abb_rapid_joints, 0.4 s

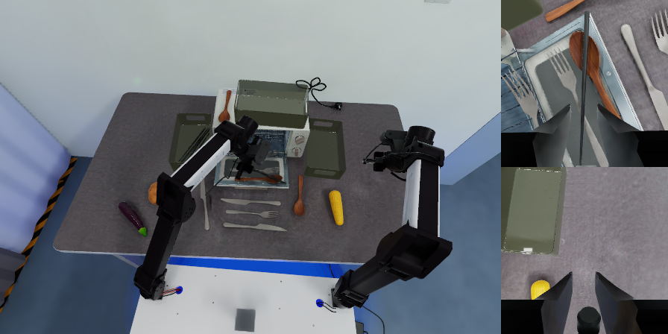R joints -20 96 93 -59 -10 -18, 390 -421 208, 49 0 -87, -2 -100 0, 24. L joints -31 133 128 -68 17 82, 418 -7 113, 7 -39 -92, -90 38 -23, 29. Camera -90 8 939, 52 0 -85, 4 -100 2
T_ROB_R: MoveAbsJ [-20.5,95.9,92.7,-58.6,-9.6,-18.0], vmax, fine, tool0;
T_ROB_R: g_MoveTo 23.9;
T_ROB_L: MoveAbsJ [-31.2,133.1,127.6,-68.2,16.9,81.9], vmax, fine, tool0;
T_ROB_L: g_MoveTo 29.1;

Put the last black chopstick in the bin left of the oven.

T_ROB_R: g_MoveTo 24.1;
T_ROB_L: MoveAbsJ [-32.1,136.3,132.5,-71.0,17.2,83.9], vmax, fine, tool0;
T_ROB_L: g_MoveTo 29.7;
